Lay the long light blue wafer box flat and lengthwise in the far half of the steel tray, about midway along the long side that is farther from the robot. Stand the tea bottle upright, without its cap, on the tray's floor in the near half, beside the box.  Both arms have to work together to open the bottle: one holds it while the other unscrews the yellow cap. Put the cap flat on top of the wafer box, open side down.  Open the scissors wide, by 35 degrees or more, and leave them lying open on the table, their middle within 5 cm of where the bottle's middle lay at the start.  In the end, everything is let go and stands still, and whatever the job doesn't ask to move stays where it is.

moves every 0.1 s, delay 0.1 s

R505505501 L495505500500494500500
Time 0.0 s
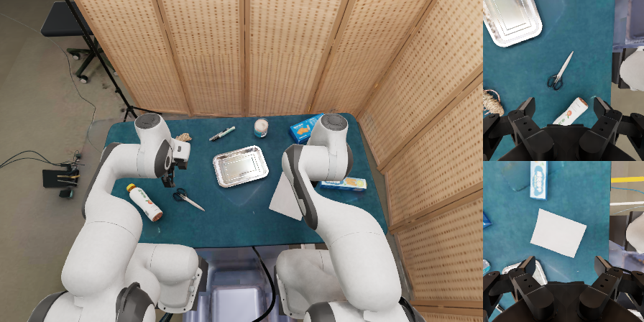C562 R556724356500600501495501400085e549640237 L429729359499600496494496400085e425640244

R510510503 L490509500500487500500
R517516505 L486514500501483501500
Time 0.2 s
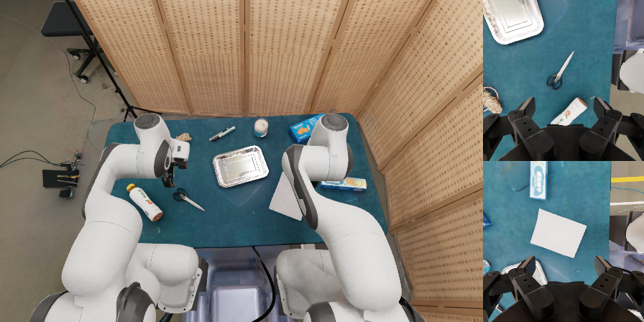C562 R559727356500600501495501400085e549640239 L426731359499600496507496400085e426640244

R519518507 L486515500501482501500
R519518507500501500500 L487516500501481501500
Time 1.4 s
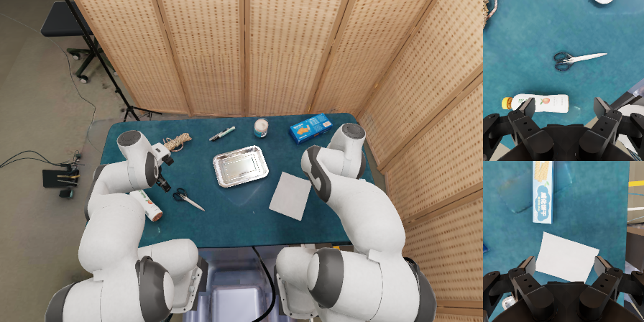C562 R581748363500600500492500400085e552633260 L407749358500600497580499440085e434637254

R519517507 L486515501501481501500
R519518507 L486515500500481500500
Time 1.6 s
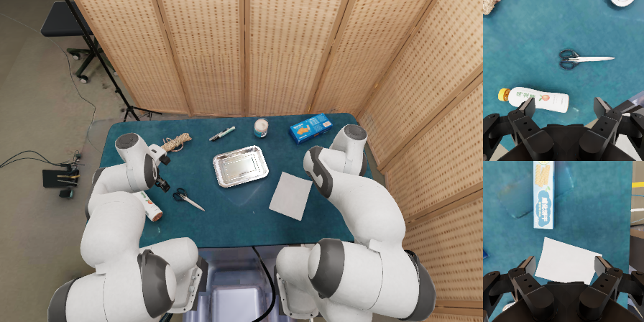C562 R584752365500600500491500400085e554633264 L404752358499600498588499452085e435636257

R520518507500501500500 L485516500500481500500
R519518506 L485515501500481500500
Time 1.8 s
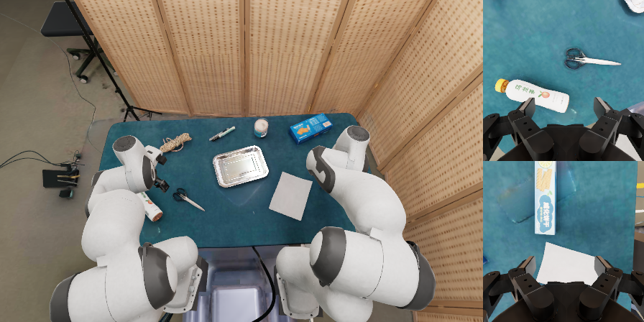C562 R587755366500600500491500400085e555633268 L402754358500600498592499462085e435635259

R519518506 L486515501501482501500
R518517506 L486515501501482501500
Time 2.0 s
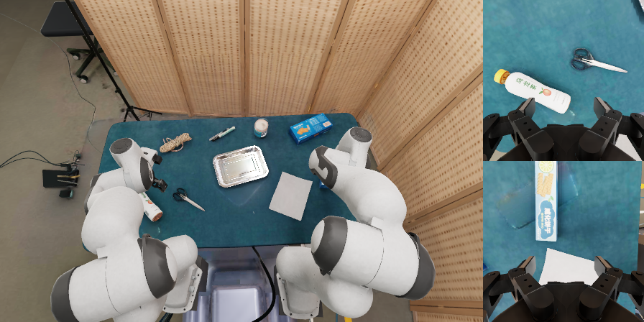C562 R592759367500600500490500400085e556633274 L398758358500600498598500478085e435634263

R518517507 L486515501501481500500
R519518507500501500500 L485516500500481500500
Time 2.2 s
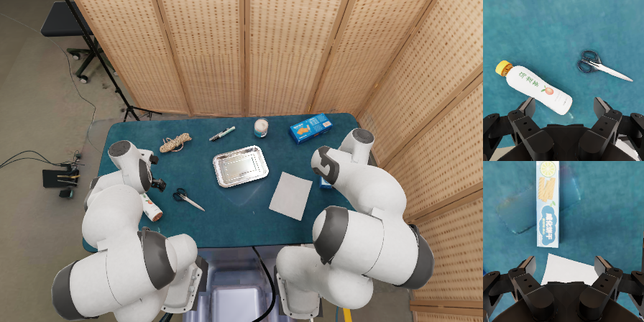C562 R596763368500600500490500401085e558633279 L395761357500600499600500493085e434634267

R519518507 L485515501500481500500
R518518507 L486515501500481500500
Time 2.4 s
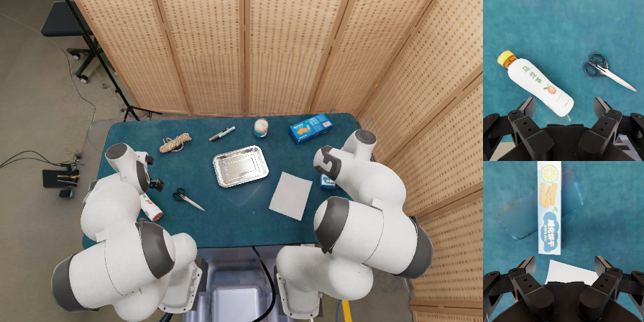C562 R599766369500600500489500401085e559634284 L392764357500600499600500507085e433633271

R518517507 L486515501500481500500
R519518506500501501500 L485515501500481500500
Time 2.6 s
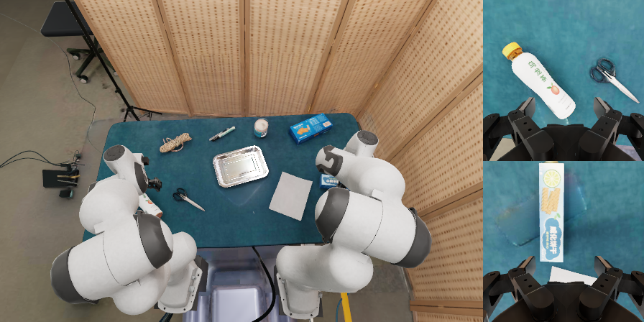C562 R603770371500600500489500401085e561635289 L389767357500600499598500521085e431633275

R519518506 L485515501500481501500
R519518507 L485515501500481500500
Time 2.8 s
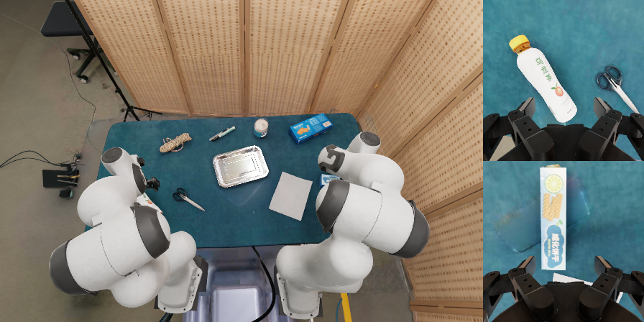C562 R606773371500600500488500401085e562636292 L387769357500600499595500532085e429632278

R518517507 L486515501501482500500
R511511504 L491509501500490500500
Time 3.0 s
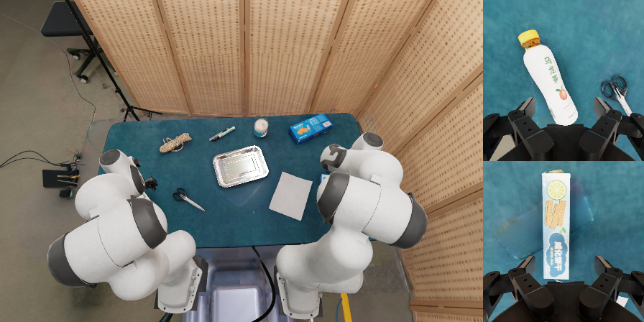C562 R610777373500600500488500401085e564638298 L383773357500600499589500546085e427632282

R510509503 L492508501500491500500
R509508504500501500500 L492508501500488500500
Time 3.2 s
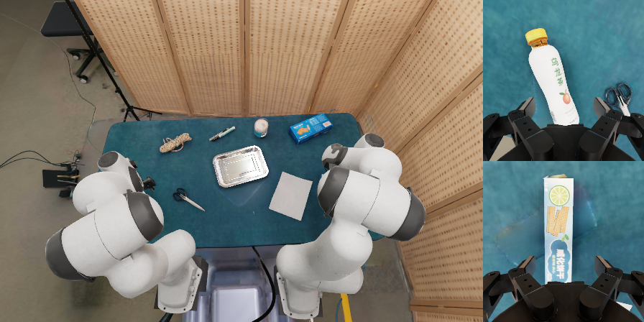C562 R611778373500600500488500401085e564638300 L382774357500600499587500550085e426632284

R512512504 L489511501500488500500
R508509503 L495507501500494500500
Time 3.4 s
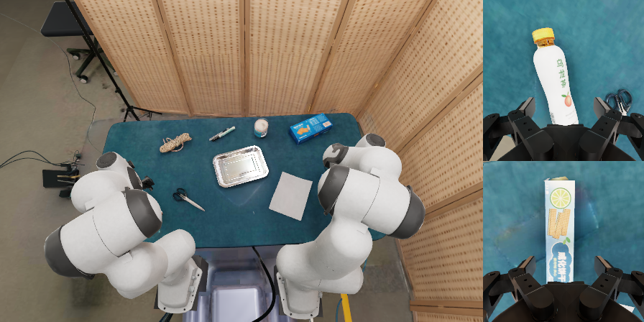C562 R614780374500600499487499401085e565640303 L380776357501600500581500558085e424633287

R504505503 L496504501500495501500
R504503502 L495504500500493501500
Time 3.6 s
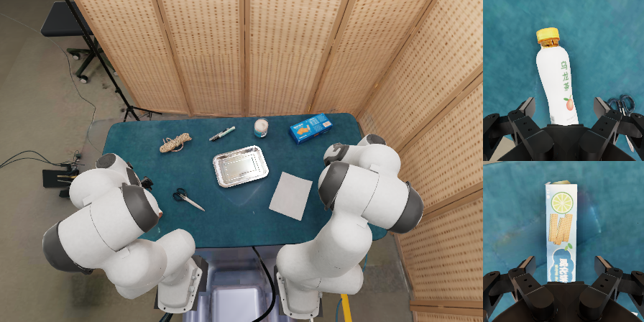C562 R614781374500600500487500401085e566640304 L380777357500600500580500560085e423633287

R505505502 L493506499500493500500
R506507502 L494507500500493500500
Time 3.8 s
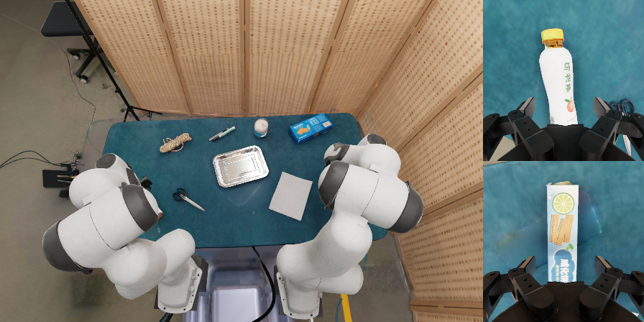C562 R615782374500600500487499401085e566641305 L378778357500600500575500566085e422633289

R503504503 L496504502500495500500
R504504503 L497504501500496500500
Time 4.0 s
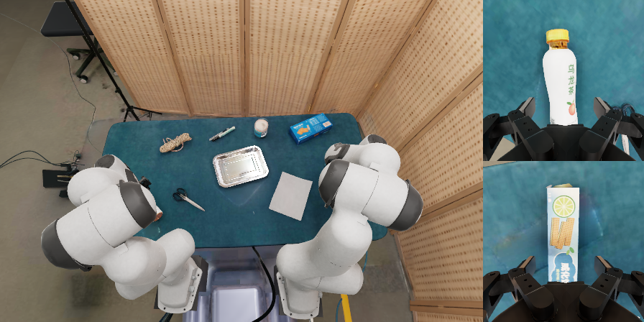C562 R616783375500600500487500401085e567641306 L377779357500600500573500568085e421633290

R505505502 L496505501500495500500
R505505501 L496504500500496500500
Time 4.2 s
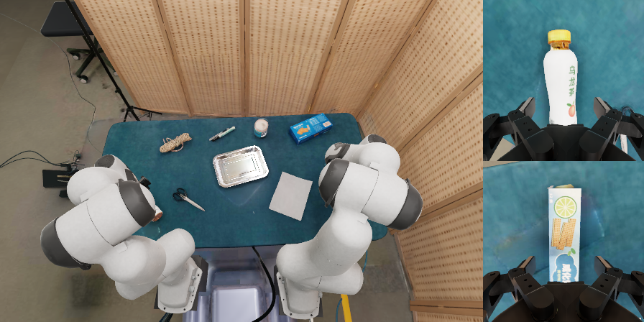C562 R617783375500600500487500401085e567641306 L377779357500600500571500570085e420633290

R502503502 L498502500
hold
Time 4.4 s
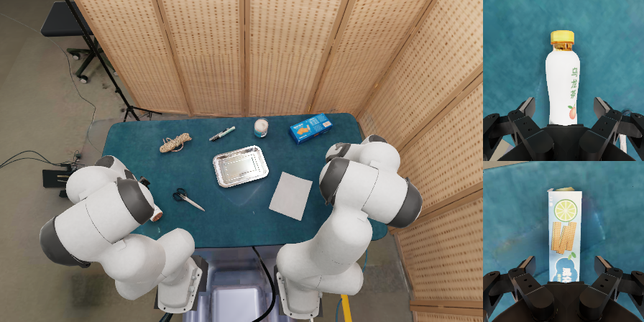C562 R617784375500600499487499401085e567642307 L376780357500600500570500571085e420633291

hold
hold
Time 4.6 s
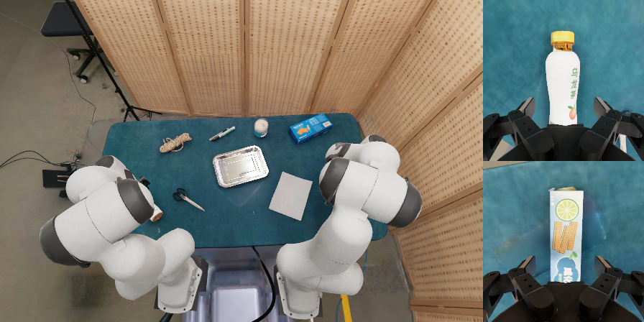C562 R617784375500600500487500401085e567642307 L376780357500600500570500571085e420633291

hold
R501506499 L497510501
R501512499 L495519502
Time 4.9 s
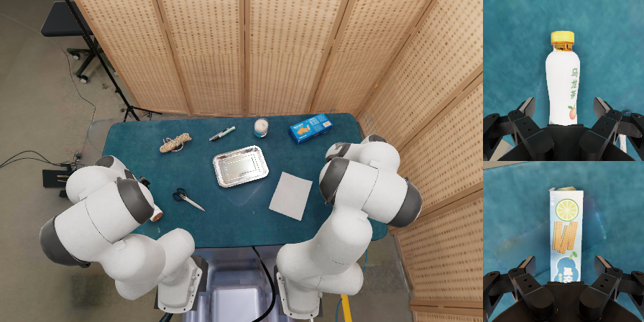C562 R617784375500600500487500401085e567642308 L376780357500600500570500571085e419634292

R502518500 L495531502
R501520501 L498533502
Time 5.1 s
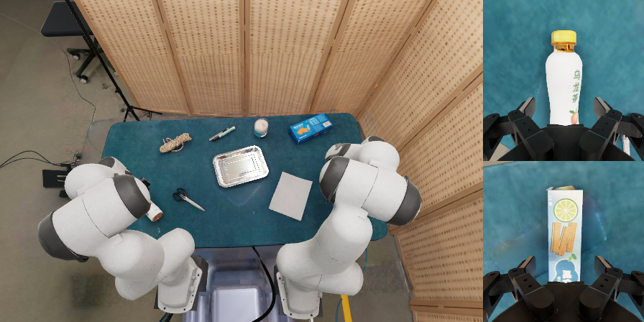C562 R617788375500600499487499401085e568643310 L375786357500600500570500571085e415635297

R501517502 L500529501
R501514501 L499526501
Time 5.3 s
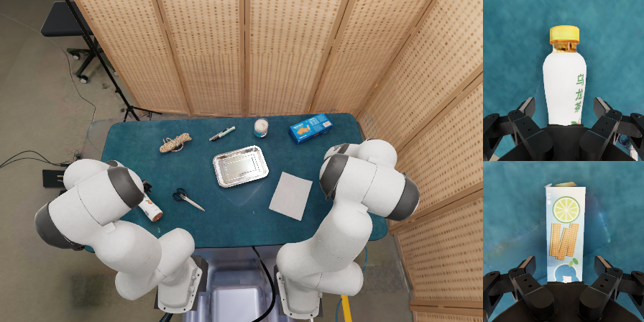C562 R617792375500600499487499401085e569645312 L375793357500600500570500571085e410638302

R500509501 L499519501
R500507501 L499515502
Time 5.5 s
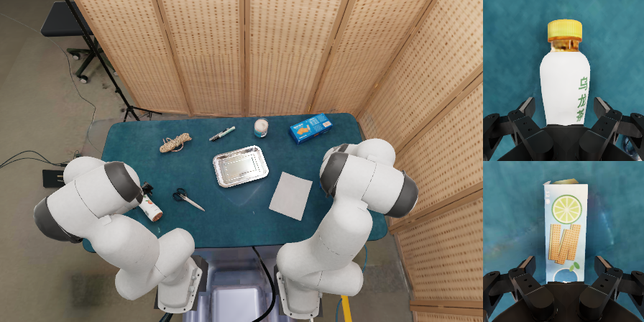C562 R617794375500600499487499401085e570646314 L375798357500600500570500571085e406640307

R500503501500501500460 L500506502500500500460
R501502501500501500460 L499502501500500500460
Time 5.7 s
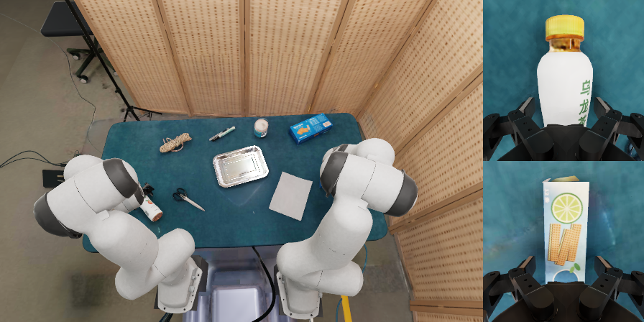C562 R617795375500600499487499401082e570647314 L375799357500600500570500571082e406640308

R501500501500500500460 L500500500500500500460
R501500500500500500460 L500500500500500500460
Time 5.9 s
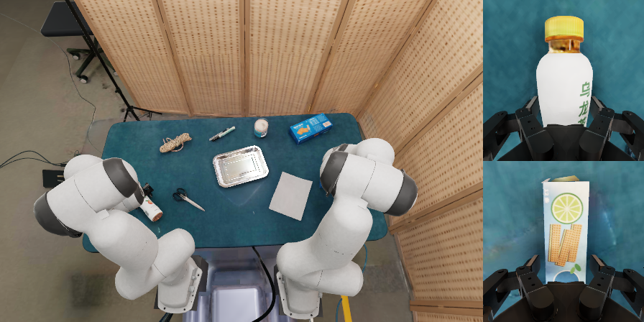C562 R617794375500600500487500401058e570647315 L375798357500600500570500571057e406641308

R500500500500500500460 L500500500500500500460
R500500500500500500460 L500500500500500500460
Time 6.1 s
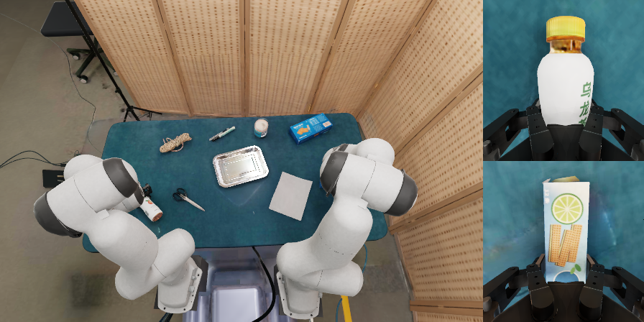C562 R618794375500600500487500401045e570647315 L375799357500600500570500571045e405641308

R500501500500500500460 L500500501500500500460
R500501500500500500460 L500500501500500500461
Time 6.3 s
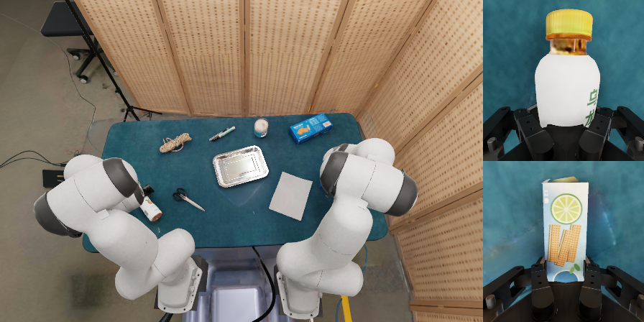C562 R618794375500600500487500401044e570647314 L375799357500600500570500571039e405641308

R500501500500500500460 L500500501500500500461
L500500500500500500461
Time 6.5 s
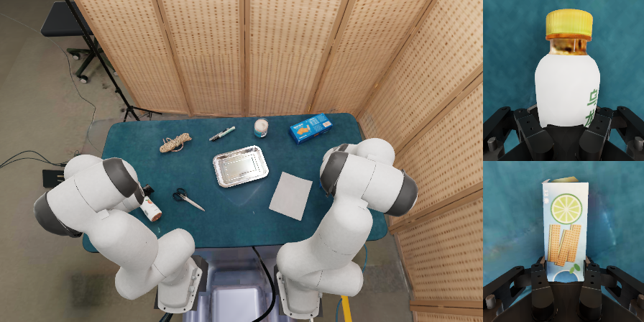C562 R618794375499600500487500401044e570647314 L375799357500600500570500571038e406641308

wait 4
R500496500 L500495500
R500491500 L500490500
R496476501 L500475500
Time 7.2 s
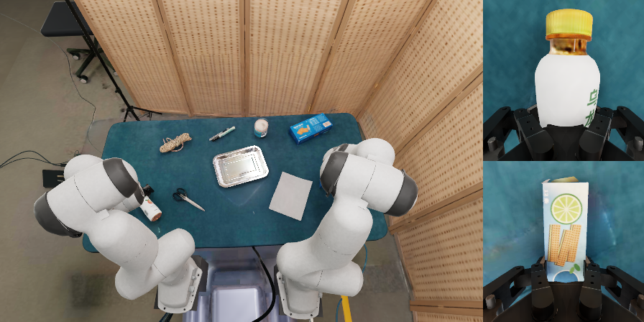C562 R617793375499600500487500401044e570646313 L375796357500600500570500571038e407639306

R492463501 L501465500
R478455504 L501459499
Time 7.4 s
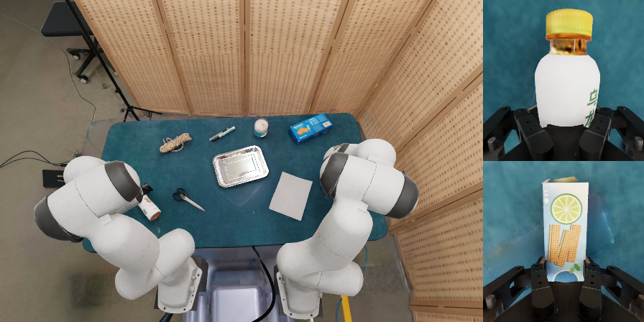C562 R616787376499600500487500401044e568643309 L375791358500600500570500571038e411637301

R468458505 L500460499
R477476504 L501478499500500500464
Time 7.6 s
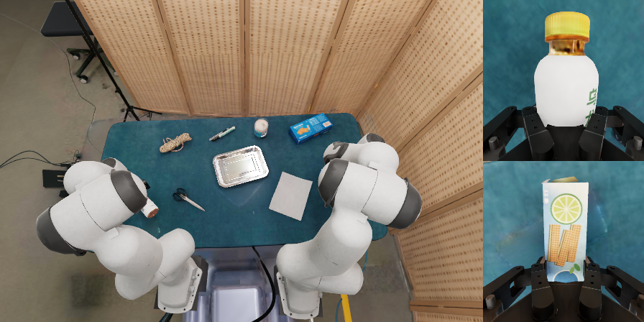C562 R610779377499600500487500401044e565640303 L375782357500600500570500571035e417634294

R493491500 L501493499500500500465
R506502496 L501504499500500500465
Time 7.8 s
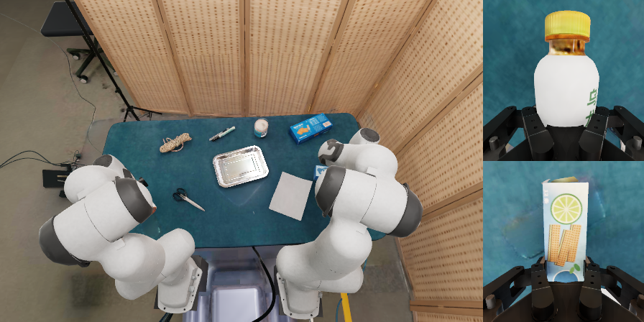C562 R608777377499600500486499401044e564639301 L375781357500600500570500571035e419634292

R504500499 L500502501
R499496502 L499498502
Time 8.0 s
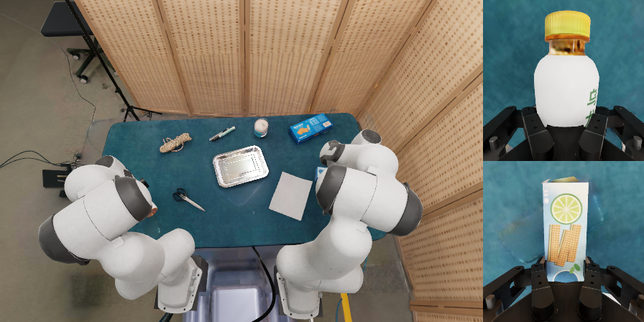C562 R608778377499600500487499401044e564639301 L375781357500600500570500571034e418634292

R499496501
R499497499
